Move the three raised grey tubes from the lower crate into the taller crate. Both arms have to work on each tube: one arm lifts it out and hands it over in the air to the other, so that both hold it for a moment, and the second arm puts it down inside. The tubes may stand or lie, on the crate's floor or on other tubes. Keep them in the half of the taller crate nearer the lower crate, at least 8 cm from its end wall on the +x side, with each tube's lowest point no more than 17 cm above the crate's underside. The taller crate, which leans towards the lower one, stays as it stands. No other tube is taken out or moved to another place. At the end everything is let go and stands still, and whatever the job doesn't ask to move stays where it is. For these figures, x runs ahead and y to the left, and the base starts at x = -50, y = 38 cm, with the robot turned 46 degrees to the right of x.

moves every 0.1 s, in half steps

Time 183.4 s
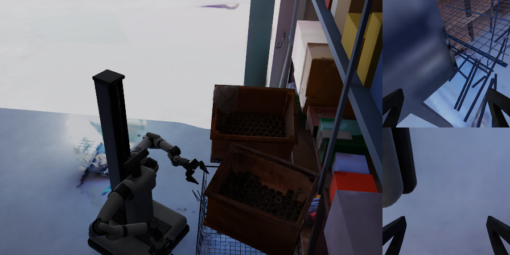C534 R456963595497600501581503442089e383874579 L517888683573536442433528431089e429883774

R511472505499500496460 L493502493501508494467
R523444506499500491460 L487508485501516492467
R533426506499500488470 L481512479502520489480
R521450492498502494490e501458509 L486510488501512494500e472506495
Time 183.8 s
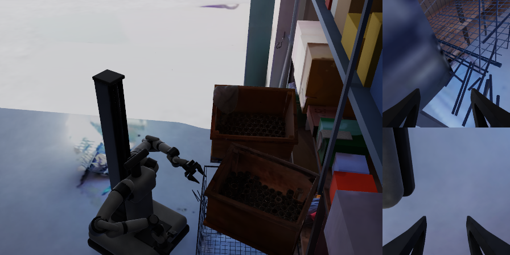C534 R460954597502600502582500443044e383871580 L515888681570531436429534438055e427889773

R515454497499502496500e502456513 L488508489501512494500e469498495
R525440497498500490500 L485514486503516493500
R538424505497498485500 L481520484501520492500
R527448501498500490500 L485510486498514494500
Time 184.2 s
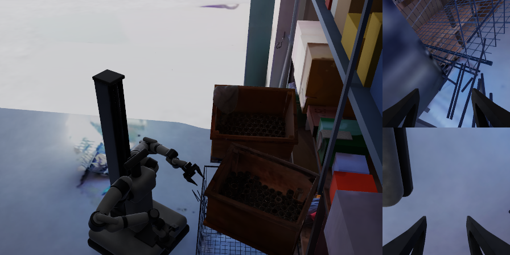C534 R465943599507600502582495444044e383864582 L513890678565529430425541447055e422892772

R519452499498502494500e500462514 L488504486498512494500e477498494
R522442504500502493500e501454519 L485504481500516490500e474490494
R539420500495500486500 L480516482504520492500
R530446501498498490500 L488514489502512496500
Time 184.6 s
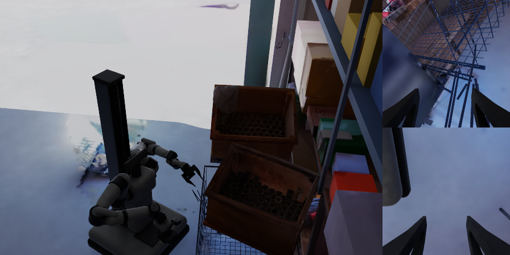C534 R469932600512599502581491443044e383857584 L510889675559524423424548456056e418892771

R523450501499500491500 L486514488501512494500
R523442508501500492500e498464518 L484512484501516492500e482478495
R533424509499498488500e499456523 L480514482501520492500e484466499
R529442497495498489500 L489516491503512498500
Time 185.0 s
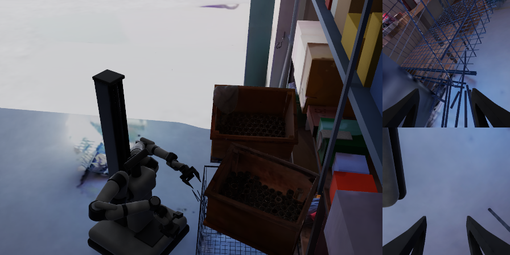C534 R473922602517599502581487443044e383851587 L506890671552520417423554465056e416890770

R524450503499500491500 L490516490504512495500
R527440508500500490500 L488516486503516491500e505466504
R533426506499500488500e501468519 L484516484503518491500e508454504
R521450502500500493500e499470520 L489518491505512497500
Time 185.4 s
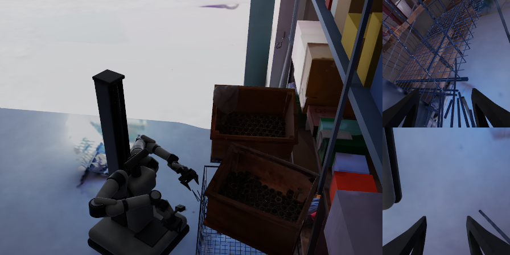C534 R478911603523597502581482444044e383848589 L503891668544518412424559474056e417885771

R510474498 L490516490506516491500
R503494500 L481514479506526484500e536456509
L486516483503518491500e531448505
L488516486504516492500
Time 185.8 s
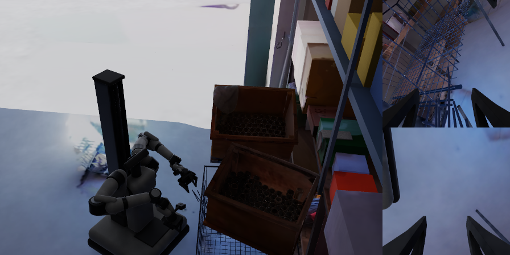C534 R479909604524597502581481444044e383846590 L500892664533517407427567486056e422878772

R500500497e498486514 L489516488505516489500
R500500497e496484515 L487514485505518489500e542450500
R505492494 L490508490501510494500e530450498
R506492498 L495512493503508498500
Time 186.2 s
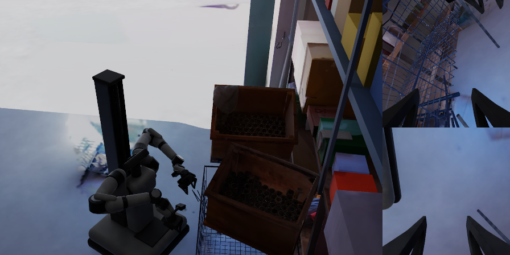C534 R478909603523597503581482444044e383844592 L497893661525516405431572494056e428871772

L494514495503508498500
L494510495504508495500
L497510495501508494500e527460493
Re499486513 L497510495502508496500e532454490
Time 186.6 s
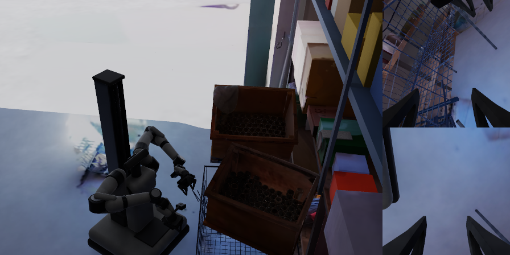C534 R479909603524597502581482444044e383844592 L496893660520516403434576499056e432866772

R498504501e498486514 L497514495503508498500
L495514496502506499500
L497508500
L501510502e505488497
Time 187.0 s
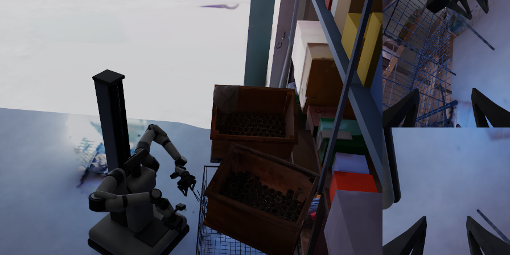C534 R479909603523597502581482444044e383843593 L495894659516516403436577502056e436862771

L502508503e502488496
L502506503
L498504501
hold
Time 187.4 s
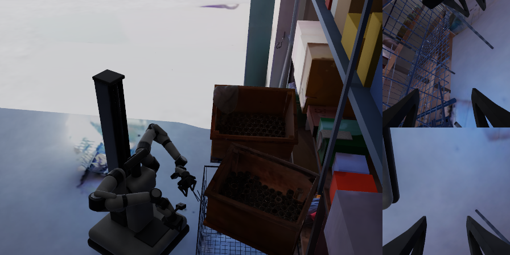C534 R479909603524597502581481444044e383842593 L495895659517517403436577502056e437861770

R497504500
hold
hold
hold
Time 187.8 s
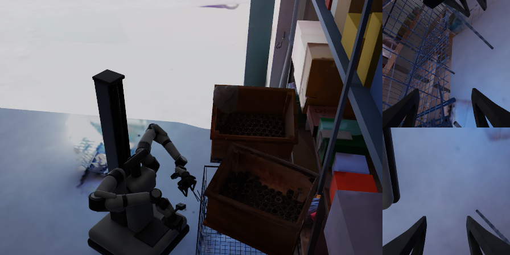C534 R479909603524597502581482444044e383842594 L495895659517517403435576502056e437861770

hold
R500486500e500486500 L500486500e497488500
R500472500e500472500 L500472500e497474500
R500462500e500462497 L498468501e500466503
R500458503e504454495 L498464501e502458503
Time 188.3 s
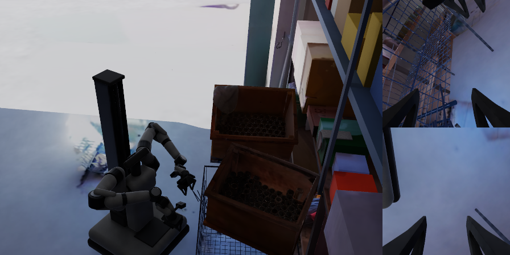C534 R479905603524597502580482444044e383839594 L495891659517516403435576501056e436857770

R500454503e502450496 L504450499e501452502
R500454500e502450496 L500460500e502456503
R500456503e503448493 L497462500e502456503
R500454503e502450496 L506448501e501452502
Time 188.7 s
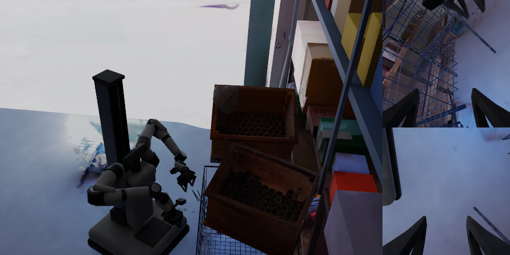C534 R479898603524597502580482443044e383832594 L495884659517516403436576501056e436850770

R500454503e500452497 L503452500e501452502
R500456503e502452496 L501462502e501456502
R498456504e503450493 L497462500e502456503
R498454501e502450496 L504448499e504452502
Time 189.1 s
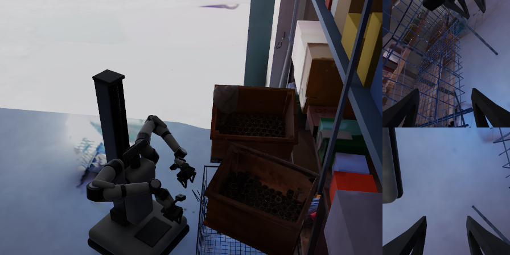C534 R479891603524597503581482444044e383825594 L495877659517516403436576501056e436843770

R500454500e500452497 L504452499e503452500
R500454500e500452497 L501464502e501456502
R498456501e501450494 L498462501e502456503
R498454501e502450496 L504448499e501452502
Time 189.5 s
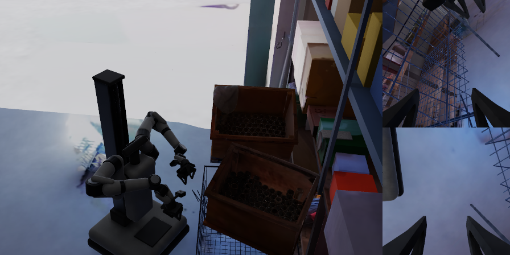C534 R479884603524597503581482444044e383818594 L495870659517516403435576501056e436836770

R500452500e500452497 L504452499e503452500
R500454500e500452497 L501462502e501456502
R498456501e503450493 L498462501e502456503
R498454501e502450496 L504450499e501452502
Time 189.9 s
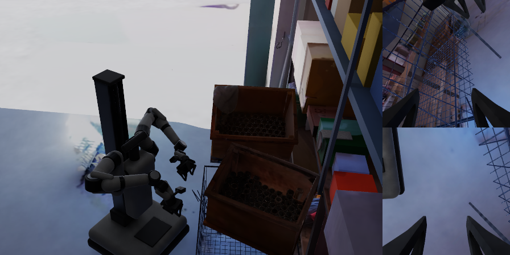C534 R479877603524597503581482444044e383811594 L495863659517516403435576501056e436829770

R498452501e500452497 L503452498e503452500
R500454500e500452497 L500462500e501456502
R498456501e504450495 L498462501e501456502
R500452503e502450496 L506448501e501452502
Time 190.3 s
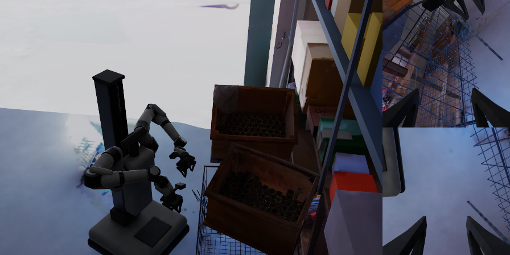C534 R479870603524597503581482444044e383804594 L494856659516516403435576502056e436822770

R500452503e500454497 L506452501e500452500
R498454501e500454497 L503462500e501456502
R498456501e502450496 L498462501e502456503
R498454501e500450497 L504450499e501452502
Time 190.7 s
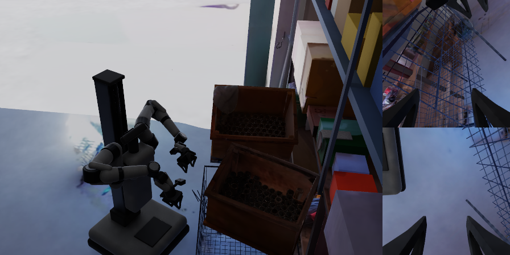C534 R479863603524597502580481444044e383797594 L495848659517516403436577501056e436815770

R500454500e502450496 L500460500e502456503
R497456502e503450493 L497462500e502456503
R498454501e502450496 L507448500e502452503
R500452500e500452497 L504454499e501452502
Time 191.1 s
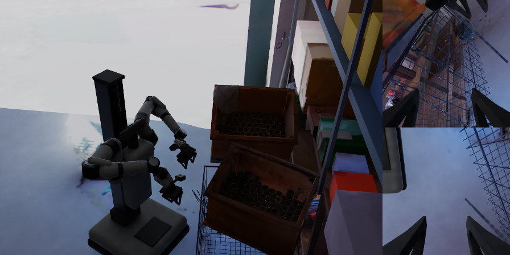C534 R479856603524597502581481444044e383790594 L495841659517516403436577501056e436808770

R500454500e502452496 L501462502e501456502
R497456502e503450493 L498462501e501454504
R498452501e502450496 L506450501e501452502
R500452500e502452499 L504452499e501452502
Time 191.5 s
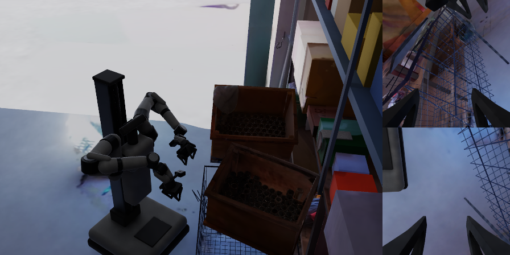C534 R479849603524597503581482444044e383783594 L495835659517516403436577501056e436801770

R499454498e502452499 L503460500e501456502
R498454501e502450496 L500462500e502456503
R500452500e502450496 L507450500e501452502
R500454500e502452496 L501460502e501456502
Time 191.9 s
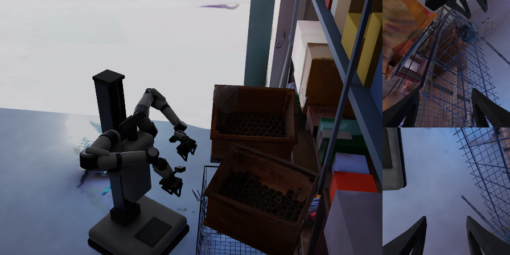C534 R479842603524597502581481444044e382776594 L494828659516516403435576501056e436794770

R498456501e503450493 L500462503e501454504
R498454501e502450496 L506450501e501452502
R500452500e500452497 L504452499e501452502
R500452500e500452497 L503460500e501456502
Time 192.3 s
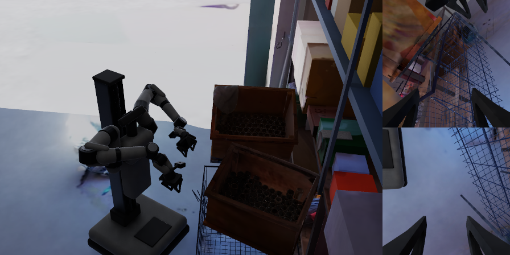C534 R479835603524597502581481444044e383769594 L495821659516516403435576501056e436787770

R498456501e502450496 L500462500e502456503
R498454501e502450496 L506450501e501452502
R500454500e502452496 L501460502e501456502
R497456502e503450493 L498462501e502454503
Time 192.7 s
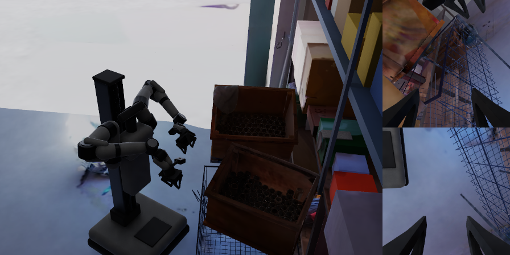C534 R479828603524597503581482444044e383762594 L494815659516516403435576501056e436780770

R498454501e502450496 L504448499e502452503
R500452500e500452497 L504452499e501452502
R500452500e500452497 L503462500e501456502
R498456501e501450494 L500462500e502456503
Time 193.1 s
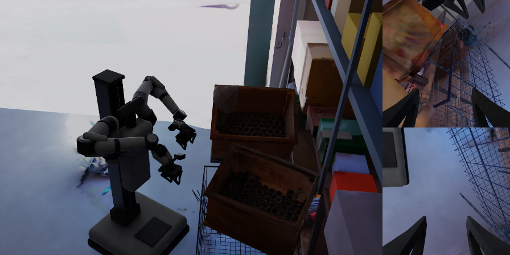C534 R479821603524597503581482444044e383755594 L494808659516516403435576502056e436773770

R498454501e500450497 L504448499e501452502
R500452500e500452497 L506454501e500452500
R499454498e500452497 L501464502e501456502
R498456501e503450493 L498462501e502456503
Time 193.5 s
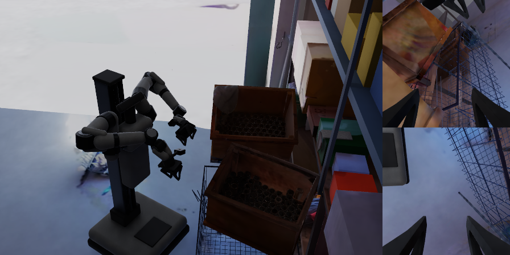C534 R479814603524597503581482444044e383748594 L494801659516516403435576501056e436767770

R498452501e502450496 L504448499e501452502
R500464500e500464497 L504464499e501464502
R500480500e500478497 L503488500e501482502
R498492501e502488496 Le501490502
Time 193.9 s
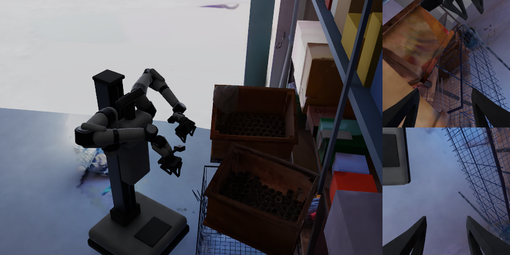C534 R479810603524597503581482444044e383743594 L494796659516516403435576502056e437762770

R500492500e500494497 L508488501e500492500
R500496500e499496498 L507496503e498496501
Re502496499 L506496501e500496500
R500496500 L506500501
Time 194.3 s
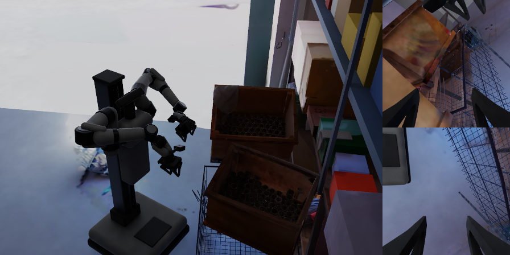C534 R479810604523597503581482444044e383743594 L494795659516516403435576502056e437761770

R500494497 L504498502
R499496498 L503498500
hold
hold
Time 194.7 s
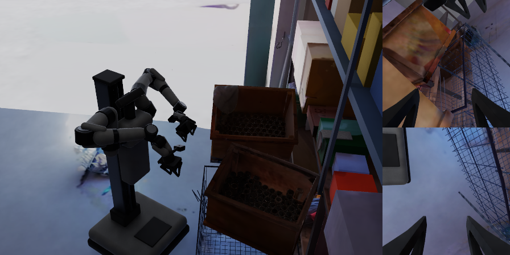C534 R479810604523597503581482444044e383742594 L495796659516516403435576502056e437761770

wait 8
R500482500e500484500 L500482500e497484500
R500468500e500468500 L500468500e496470501
R500460500e500458497 L496466501e497464502
R500458500e504452495 L493462500e498458504
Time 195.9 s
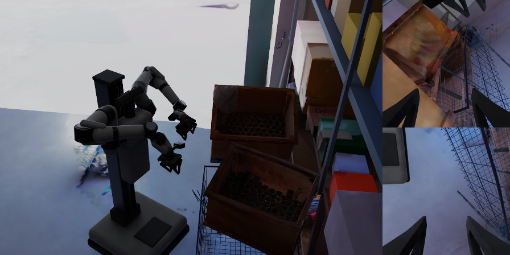C534 R479805603524597502581481444044e383739594 L495791659517516403435576501056e437757770

R500456500e502450496 L500448500e498452501
R503456500e502452496 L494458499e500456503
R501456502e503448493 L493462500e500456503
R500456500e502450496 L499448498e500452503
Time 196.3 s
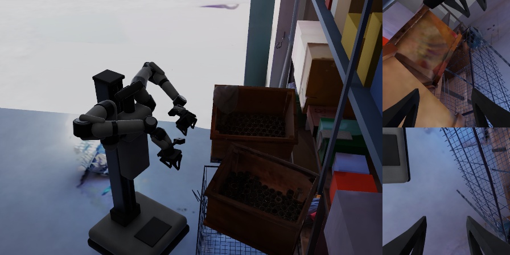C534 R479798603524597502581481444044e383732594 L495784659517516403436576501056e437750770

R498454501e500452497 L497450500e498452501
R500456503e502452496 L496460501e497458502
R500458503e503450493 L494462502e498456504
R500456503e502450496 L500448500e500452503
